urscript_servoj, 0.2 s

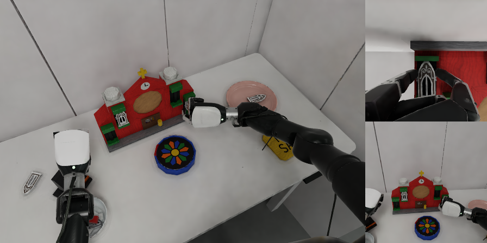R joints -42 -27 57 59 -107 11 -56, 628 -168 54, 94 -1 -34, 0 100 -1, 29, tips -8 125 177, -6 175 177, -9 118 108, -35 125 113, -59 129 105. L joints -23 29 -24 7 68 5 -2, 598 210 127, 63 -7 -77, 68 -42 60, 8, tips 6 135 177, 6 164 175, 12 122 112, 39 125 116, 64 129 106. Camera 92 140 789, 53 -28 -80, -46 -89 0
servoj([-0.7306, -0.4648, 0.9892, 1.0246, -1.8700, 0.1888, -0.9752]) # right
rq_move(185) # right
set_thumb([-0.008, 0.125, 0.177]) # right
set_index([-0.006, 0.175, 0.177]) # right
set_middle([-0.009, 0.118, 0.108]) # right
set_ring([-0.035, 0.125, 0.113]) # right
set_little([-0.059, 0.129, 0.105]) # right
servoj([-0.4007, 0.5147, -0.4257, 0.1142, 1.1853, 0.0933, -0.0395]) # left
rq_move(236) # left
set_thumb([0.006, 0.135, 0.177]) # left
set_index([0.006, 0.164, 0.175]) # left
set_middle([0.012, 0.122, 0.112]) # left
set_ring([0.039, 0.125, 0.116]) # left
set_little([0.064, 0.129, 0.106]) # left

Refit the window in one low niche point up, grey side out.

servoj([-0.7294, -0.4867, 0.9864, 0.9728, -1.8670, 0.1750, -0.9457]) # right
rq_move(230) # right
rq_move(240) # left
set_thumb([0.006, 0.134, 0.177]) # left
set_index([0.006, 0.165, 0.175]) # left
